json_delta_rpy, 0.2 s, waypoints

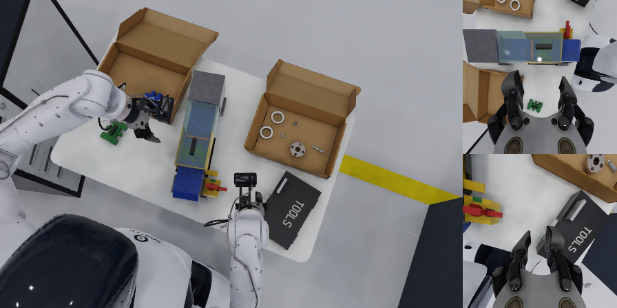R 354 -194 118, 52 9 -85, 35 -93 12, 28. L 430 131 269, 11 -55 -83, -98 -20 0, 74. Camera 174 -186 1321, 24 9 -97, 36 -93 1

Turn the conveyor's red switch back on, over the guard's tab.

{"right": {"position": {"x": 0.0, "y": 23.5, "z": 16.0}, "rotation": {"roll": -3.9, "pitch": 1.1, "yaw": 16.0}}, "left": {"position": {"x": 0.1, "y": 0.0, "z": 0.0}, "rotation": {"roll": -0.1, "pitch": 0.0, "yaw": 0.0}}}
